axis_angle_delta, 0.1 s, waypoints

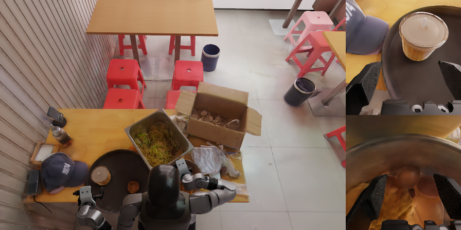R 214 -71 64, 63 21 -75, 36 -93 4, 65. L 97 370 96, 78 13 -61, 17 -98 1, 81. Camera -151 -12 1193, 54 -1 -84, 0 -100 2

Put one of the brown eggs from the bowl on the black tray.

right position: -0.3 -0.1 -0.1; rotation: 0.16 0.72 0.68 0.9; gripper: 6.5
left position: 0.0 -0.1 0.0; rotation: -0.86 0.42 -0.30 0.6; gripper: 8.2
